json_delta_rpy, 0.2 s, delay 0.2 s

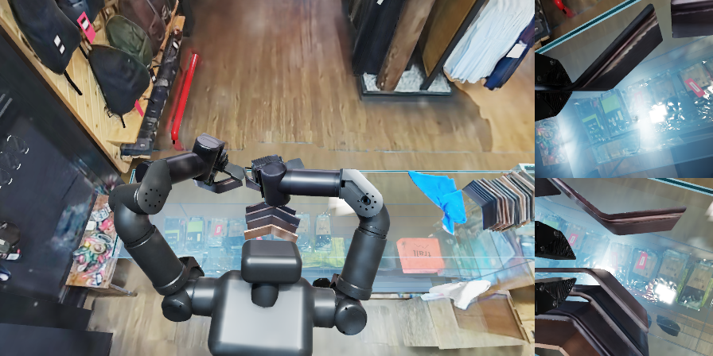R 395 27 122, 0 1 -100, -91 -41 -1, 20. L 458 265 95, 7 21 -98, -96 29 0, 5. Camera -107 -5 1174, 49 3 -87, 9 -100 2

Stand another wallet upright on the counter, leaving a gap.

{"right": {"position": {"x": -0.5, "y": -1.3, "z": -10.3}}, "left": {"position": {"x": 0.3, "y": -2.2, "z": -6.5}, "grip": 0.00}}
